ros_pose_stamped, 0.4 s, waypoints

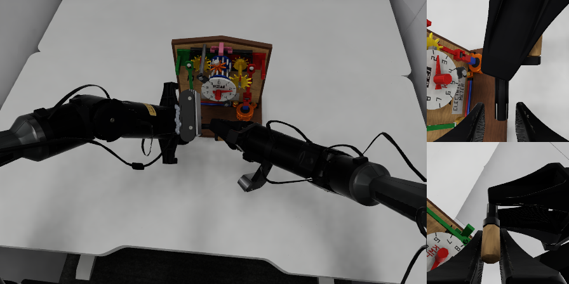R 335 -20 210, 45 86 -23, -47 46 76, 10. L 340 27 197, 46 -52 -72, -86 -7 -50, 24. Camera 16 -43 702, 50 5 -87, 10 -99 0
right_pose: {position: {x: 0.3352, y: -0.0197, z: 0.2096}, orientation: {x: -0.076, y: 0.782, z: 0.516, w: 0.341}}
right_gripper: {position: 0.0104}
left_pose: {position: {x: 0.3403, y: 0.0267, z: 0.1966}, orientation: {x: 0.629, y: -0.681, z: 0.376, w: 0.011}}
left_gripper: {position: 0.0244}

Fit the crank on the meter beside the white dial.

right_pose: {position: {x: 0.3323, y: -0.0333, z: 0.2272}, orientation: {x: -0.018, y: 0.767, z: 0.549, w: 0.331}}
right_gripper: {position: 0.0000}
left_pose: {position: {x: 0.3239, y: 0.0539, z: 0.2247}, orientation: {x: 0.637, y: -0.672, z: 0.379, w: 0.006}}
left_gripper: {position: 0.0257}
